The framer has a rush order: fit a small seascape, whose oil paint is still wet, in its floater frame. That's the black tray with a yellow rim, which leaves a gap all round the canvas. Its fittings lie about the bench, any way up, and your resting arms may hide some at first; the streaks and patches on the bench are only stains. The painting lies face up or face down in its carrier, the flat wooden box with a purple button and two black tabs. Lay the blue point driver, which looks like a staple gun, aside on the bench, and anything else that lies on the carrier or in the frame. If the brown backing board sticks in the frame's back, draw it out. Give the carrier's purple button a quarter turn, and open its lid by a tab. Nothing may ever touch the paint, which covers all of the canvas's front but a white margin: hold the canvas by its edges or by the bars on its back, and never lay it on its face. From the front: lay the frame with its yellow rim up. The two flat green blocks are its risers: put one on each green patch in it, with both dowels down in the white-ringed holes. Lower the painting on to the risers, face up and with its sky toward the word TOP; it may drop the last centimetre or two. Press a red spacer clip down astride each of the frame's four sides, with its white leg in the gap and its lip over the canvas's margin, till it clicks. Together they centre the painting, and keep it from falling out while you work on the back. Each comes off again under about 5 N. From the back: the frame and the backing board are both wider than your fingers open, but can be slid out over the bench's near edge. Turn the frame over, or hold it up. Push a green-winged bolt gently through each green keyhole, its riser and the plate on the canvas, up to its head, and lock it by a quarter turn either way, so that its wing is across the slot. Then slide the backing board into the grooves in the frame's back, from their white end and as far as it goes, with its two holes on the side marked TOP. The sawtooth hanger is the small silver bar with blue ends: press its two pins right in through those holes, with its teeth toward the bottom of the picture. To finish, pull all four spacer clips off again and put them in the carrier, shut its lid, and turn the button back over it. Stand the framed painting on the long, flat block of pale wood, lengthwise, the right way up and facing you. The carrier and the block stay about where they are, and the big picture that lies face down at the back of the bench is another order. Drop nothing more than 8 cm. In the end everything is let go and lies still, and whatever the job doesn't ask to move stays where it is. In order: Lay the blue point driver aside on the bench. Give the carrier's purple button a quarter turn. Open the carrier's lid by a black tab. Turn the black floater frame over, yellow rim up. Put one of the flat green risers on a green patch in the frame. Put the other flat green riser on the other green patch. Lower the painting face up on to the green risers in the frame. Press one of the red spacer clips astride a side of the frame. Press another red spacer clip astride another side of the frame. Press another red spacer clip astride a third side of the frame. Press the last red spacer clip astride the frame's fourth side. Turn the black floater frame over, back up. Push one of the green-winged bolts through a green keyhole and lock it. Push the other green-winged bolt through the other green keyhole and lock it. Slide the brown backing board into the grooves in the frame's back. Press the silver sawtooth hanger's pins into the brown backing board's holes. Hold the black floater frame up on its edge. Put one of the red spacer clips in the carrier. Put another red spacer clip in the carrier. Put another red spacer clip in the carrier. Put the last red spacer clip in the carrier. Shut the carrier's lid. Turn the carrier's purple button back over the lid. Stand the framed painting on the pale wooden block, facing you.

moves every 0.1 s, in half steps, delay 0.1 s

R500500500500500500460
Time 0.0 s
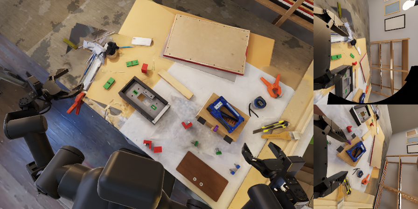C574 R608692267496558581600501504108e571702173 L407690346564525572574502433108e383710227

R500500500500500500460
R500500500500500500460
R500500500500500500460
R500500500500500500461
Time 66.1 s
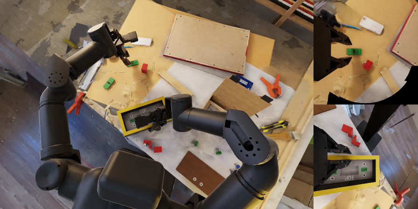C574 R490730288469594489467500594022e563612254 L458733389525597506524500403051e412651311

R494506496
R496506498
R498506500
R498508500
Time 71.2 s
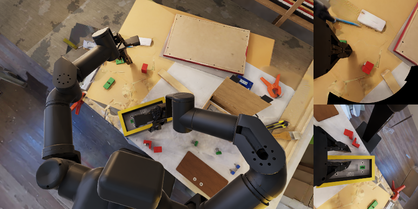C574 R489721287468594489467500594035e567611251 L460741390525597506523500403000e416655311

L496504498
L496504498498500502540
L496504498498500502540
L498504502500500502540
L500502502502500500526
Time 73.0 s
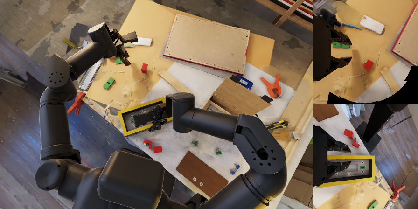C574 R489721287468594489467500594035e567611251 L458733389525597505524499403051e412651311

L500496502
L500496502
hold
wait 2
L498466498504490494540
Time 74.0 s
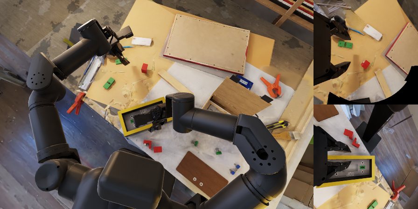C574 R489721287468594489467500594035e567611251 L456719387532593517543502410094e399647307

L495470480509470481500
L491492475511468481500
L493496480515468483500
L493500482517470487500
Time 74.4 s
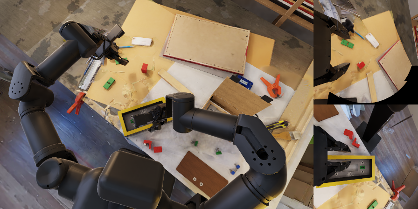C574 R489721287468594489467500594035e567611251 L454715384537586535564504423095e386652301

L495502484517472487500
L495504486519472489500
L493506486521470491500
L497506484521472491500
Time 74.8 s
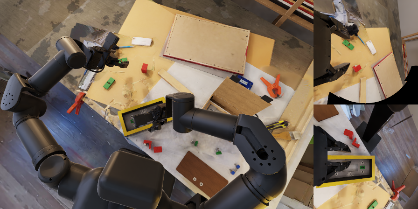C574 R489721287468594489467500594035e567611251 L452714383533576556580509441095e376659294

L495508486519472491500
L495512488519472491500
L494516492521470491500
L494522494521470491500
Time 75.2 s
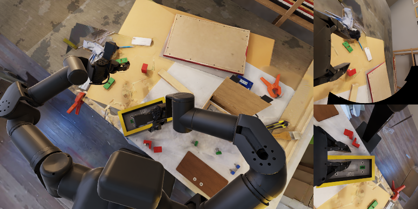C574 R489721287468594489467500594035e567611251 L451714382524565572591511460095e370663288

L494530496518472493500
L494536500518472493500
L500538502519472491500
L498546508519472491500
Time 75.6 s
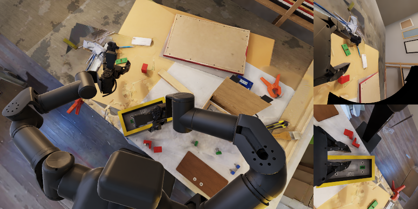C574 R489721287468594489467500594035e567611251 L448717384509550586598511484095e371670286

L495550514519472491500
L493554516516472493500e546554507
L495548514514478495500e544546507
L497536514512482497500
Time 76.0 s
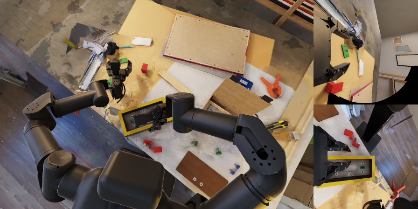C574 R489721287468594489467500594035e567611251 L446726388491535593600506507095e379682286

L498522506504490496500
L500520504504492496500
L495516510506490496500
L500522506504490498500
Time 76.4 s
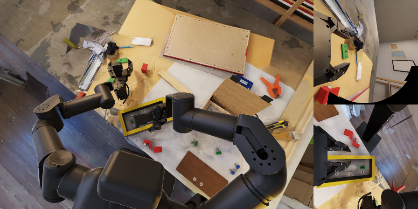C574 R489721287468594489467500594035e567611251 L445729390485531594599503515095e385687287

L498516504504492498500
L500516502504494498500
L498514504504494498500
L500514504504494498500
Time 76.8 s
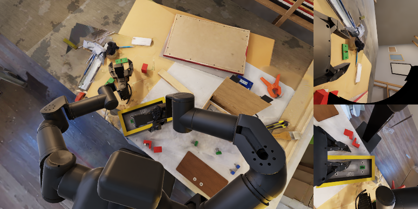C574 R489721287468594489467500594035e567611251 L445732391480527594598501520095e389691287

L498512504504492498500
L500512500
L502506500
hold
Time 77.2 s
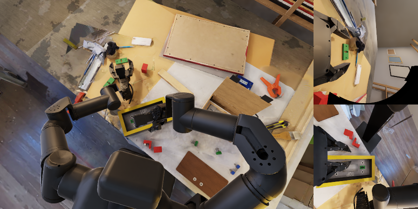C574 R489721287468594489467500594035e567611251 L444733392477525594597500523095e391693287

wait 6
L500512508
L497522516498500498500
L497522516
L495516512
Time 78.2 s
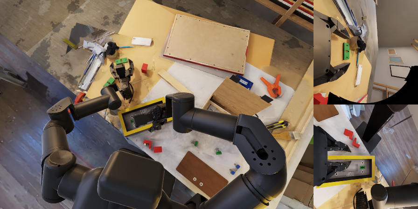C574 R489721287468594489467500594035e567611251 L444736394478527594597500523095e393694287

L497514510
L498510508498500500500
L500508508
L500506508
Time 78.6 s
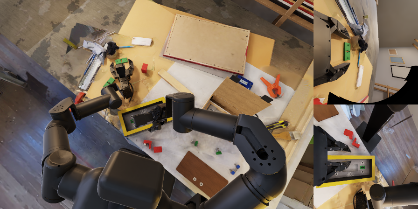C574 R489721287468594489467500594035e567611251 L444739396478527594597500523095e395694287

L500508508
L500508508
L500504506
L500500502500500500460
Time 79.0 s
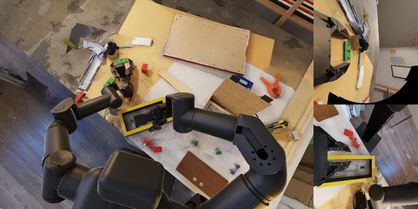C574 R489721287468594489467500594035e567611251 L444741397478528593597500523095e396695287

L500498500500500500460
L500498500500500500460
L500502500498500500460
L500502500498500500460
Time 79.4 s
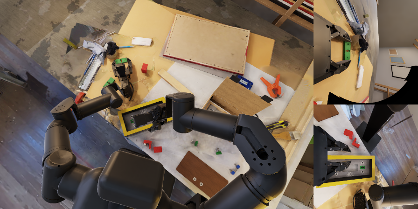C574 R489721287468594489467500594035e567611251 L444740397478528593597500523075e396695287

L498502500500500500460
hold
hold
hold
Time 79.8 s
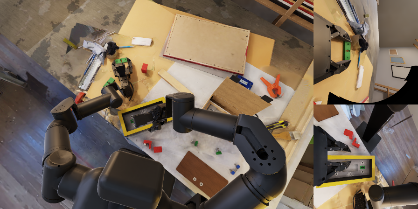C574 R489721287468594489467500594035e567611251 L444740397478528593597499523076e394693287

hold
L500470498498502504490
L500438496498506506490
L500436494495516512490
L501460486491524519490
L501476480490528525490
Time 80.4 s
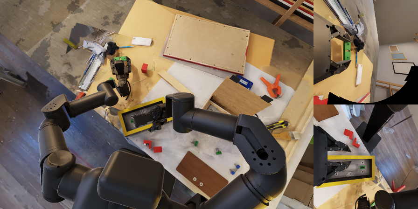C574 R489721287468594489467500594035e567611251 L444732395485531594599510513076e387687288

L501480480490528525490
L499482480489528523490
L499482480489528523490
L499484476488528525490
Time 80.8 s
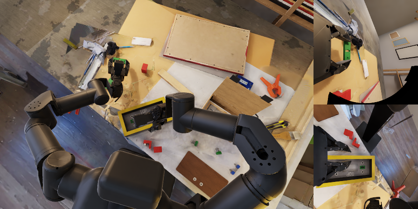C574 R489721287468594489467500594035e567611251 L444730391497537593596526493075e378679288

L500486474488528525490
L500486472491528523490
L500486470491526523490
L500490468488526525490
